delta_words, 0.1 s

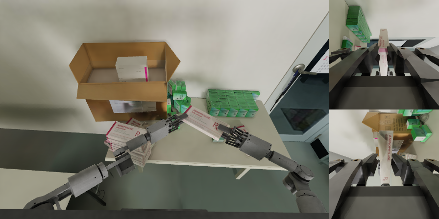R 266 619 423, -82 0 57, 1 100 0, 30. L 102 619 497, 84 0 54, 1 -100 -1, 13. Base. Camera 932, 0 75 67, 100 0 0

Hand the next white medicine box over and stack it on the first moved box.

R left 1 away 1 tipaway 0 close 27 L right 0 tipnear 1 close 13
